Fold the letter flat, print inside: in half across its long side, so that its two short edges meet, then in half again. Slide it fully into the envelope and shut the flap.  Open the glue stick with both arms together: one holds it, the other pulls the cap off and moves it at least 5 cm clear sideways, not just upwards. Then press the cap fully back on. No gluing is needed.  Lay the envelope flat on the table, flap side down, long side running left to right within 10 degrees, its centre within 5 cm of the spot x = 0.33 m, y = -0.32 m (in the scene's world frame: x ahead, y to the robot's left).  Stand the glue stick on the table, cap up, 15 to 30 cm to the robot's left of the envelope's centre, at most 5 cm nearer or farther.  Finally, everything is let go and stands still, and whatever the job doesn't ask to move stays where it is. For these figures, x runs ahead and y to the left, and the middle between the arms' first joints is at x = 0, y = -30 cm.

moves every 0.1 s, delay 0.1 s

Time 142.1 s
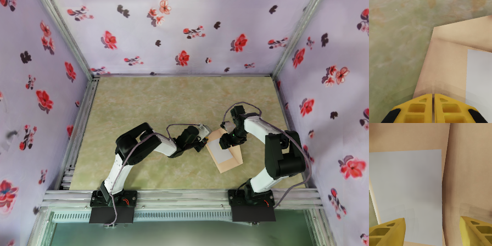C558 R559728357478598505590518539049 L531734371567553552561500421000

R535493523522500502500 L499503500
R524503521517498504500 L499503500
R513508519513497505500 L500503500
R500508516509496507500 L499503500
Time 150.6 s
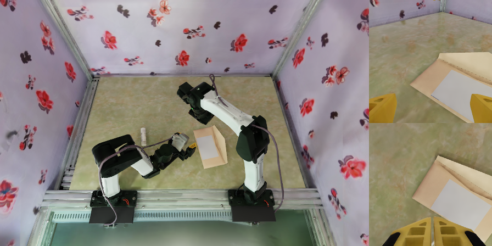C558 R525698375523594524574499433000 L509715359563523574576498435066

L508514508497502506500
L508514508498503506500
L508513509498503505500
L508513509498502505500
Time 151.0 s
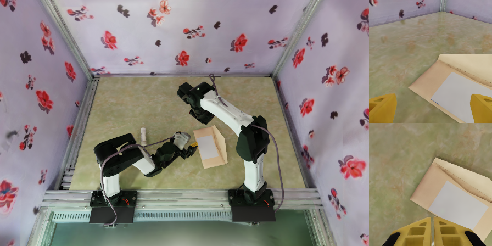C558 R526697375524594524574498433000 L510716360563524574576498435066

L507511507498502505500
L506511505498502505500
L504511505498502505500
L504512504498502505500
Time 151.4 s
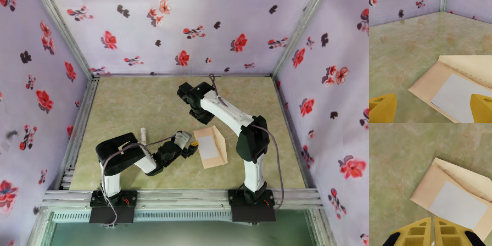C558 R526697375524594524574498433000 L511716361563523574576498435066

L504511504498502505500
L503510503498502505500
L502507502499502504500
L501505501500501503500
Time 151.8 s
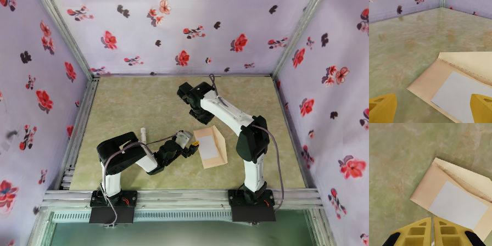C558 R526697375524594524574498433000 L512718362563527572575499434066

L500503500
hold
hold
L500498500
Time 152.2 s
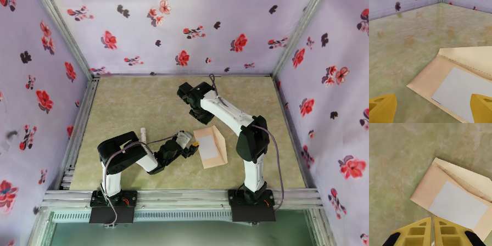C558 R526697375524594524574498433000 L512719362563528572575501434066

L500498500
L500498500
L500498500
hold
L500498500
L500498500
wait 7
R502502499500497500540 L497498497
R505504498500494500540 L494499493
R511509494500487500540 L486499485
R515508491501481501521 L478498478
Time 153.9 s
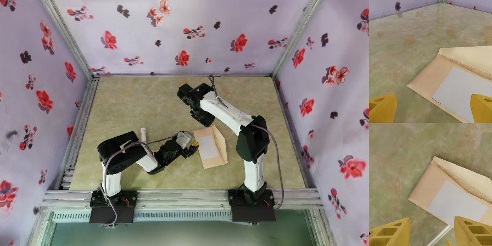C558 R527702374525594521577494436046 L511720361563529572575501434066

R518503491504475503514 L474495472
R518499496506473505500 L475489472502500497500
R518501498506471505500 L479489478502499496500
R516505499505470505500 L482491483501498496500
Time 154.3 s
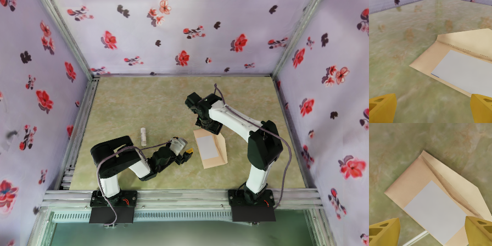C558 R534707368519595525590493456059 L503720352564531570573502432066

R515507499505469505500 L489492490501498496500
R514506499505469505500 L492493494501498497500
R513505499506469505500 L494494498501498497500
R512505499506468505500 L495494498500498497500
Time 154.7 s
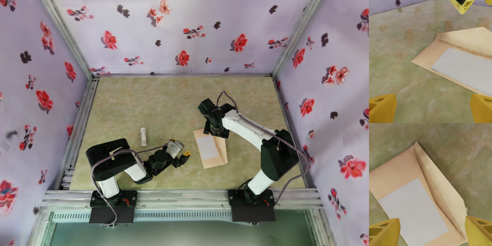C558 R542712364510596526598494482059 L502720350564530571574502432066

R512507498506468505500 L495495497500498497500
R512508499506469505500 L495496497500498497500
R507510501506472505500 L496497498
R503512503506475504500 L498498499
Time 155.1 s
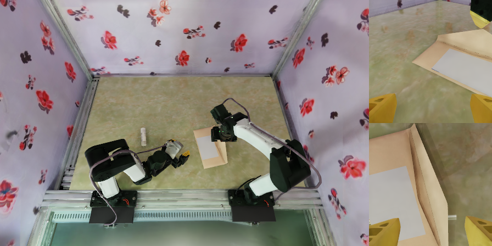C558 R549718360501597526600496508059 L500719350564528572574501433066

R497515506507482504500 L499498500
R494516508507488504500
R493508510508493505500
R492507511507496505500
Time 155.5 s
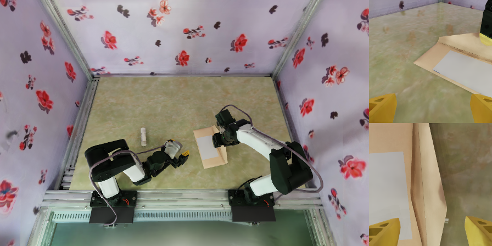C558 R549725359497596526597497522059 L500718350564527572575500434066

R493508510506497504500
R494510508505498503500
R495507507504499503500
R495505507504499503500
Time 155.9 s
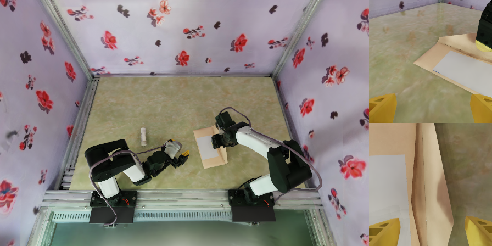C558 R549728360496596528597498523059 L500718350564527572575500434066

R494504507504499503500
R494507505504499503500
R494507504503499503500
R495506504503499503500
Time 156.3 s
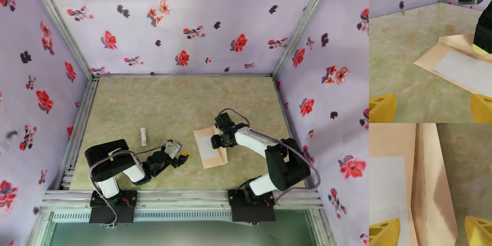C558 R549731360495596529597498523059 L500718350564527572575500434066

R494504505503499503500
R494502505503499503500
R495501504503499503500
R495500503503499502500
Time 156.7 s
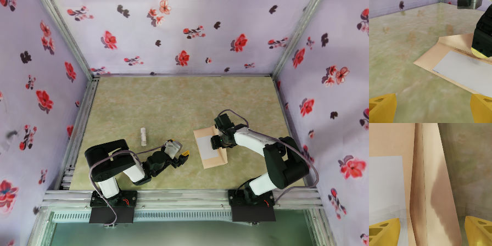C558 R548732361495596529597498523059 L500718350564527572575500434066

R496499503503499502500
R496499503503499502500
R495499503503499503500
R496499502502499502500
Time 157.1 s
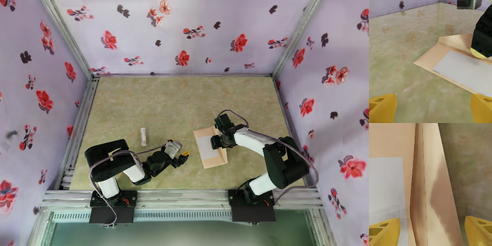C558 R548732361495595530597498523059 L500718350564527572575500434066

R496498502
R497497502
R498498501
R499498501
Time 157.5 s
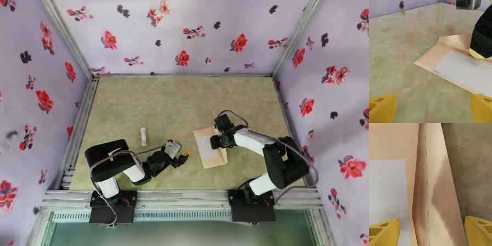C558 R548732361494595531597499524059 L500718350564527572575500434066

R500498500
hold
hold
hold
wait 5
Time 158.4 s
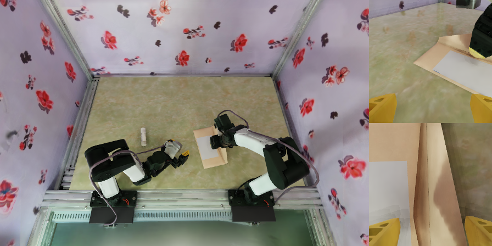C558 R547732361493595531597499524059 L500718350564527572575500434066

hold
hold
R500500500500500500460
R500500500500500500460
R500500500500500500460
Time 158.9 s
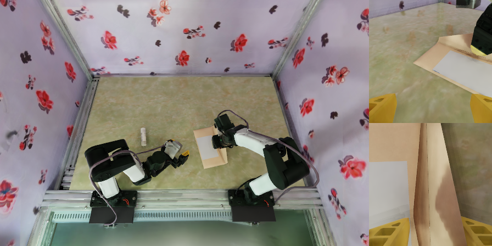C558 R547732361493595531597499524020 L500718350564527572575500434066

R500500500500500500479
R500500500500500500493
hold
hold
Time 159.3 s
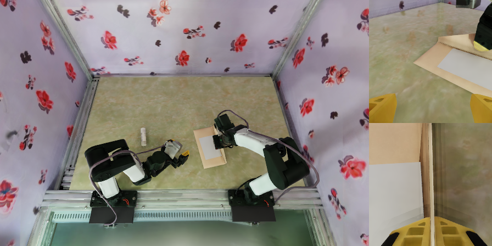C558 R547732361493595531597500524001 L500718350564527572575500434066

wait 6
R500498499
R499495499
R498488499
R497481499
R495474500
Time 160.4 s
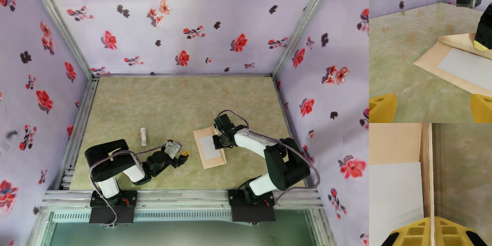C558 R547730361492595531597500525001 L500718350564527572575500434066

R494470501
R495470500
R498472498
R498472499498503499499
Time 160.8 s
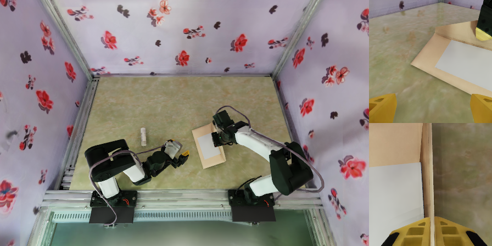C558 R544722361491594532596501526001 L500718350564527572575500434066

R498471501499504499499
R496470504499505498499
R496470506499506498499
R496469509499507498499
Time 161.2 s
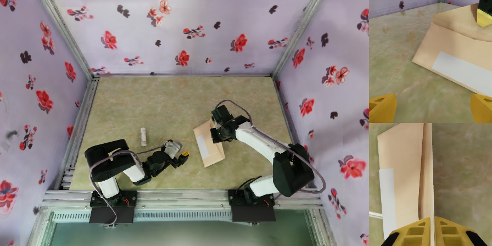C558 R541713362489594532597502525001 L500718350564527572575500434066

R497472510498507497499
R498478510497509495499
R497483509497510495499
R497489508497516495499
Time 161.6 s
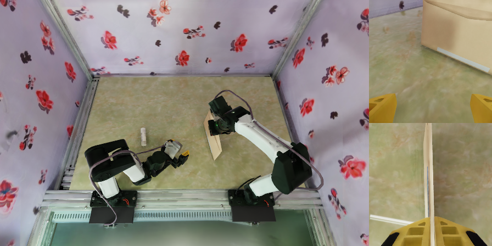C558 R537703366490594533598503520001 L500718350564527572575500434066

R497493509497521495499
R497497509497526495499
R497500510498530495499
R498501510499532496499
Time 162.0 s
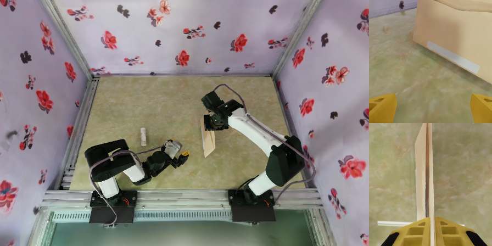C558 R533701369496594533600503502001 L500718350564527572575500434066

R498501510499533496499
R499501510499534495499
R499500510499534495499
R499501509499533495499
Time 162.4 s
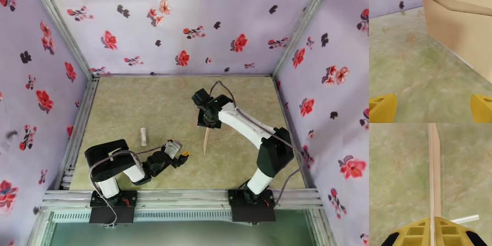C558 R528700372505595531597504474001 L500718350564527572575500434066

R502502507499530494499
R504503505499525494499
R506503503499523493499
R505503503499521493499
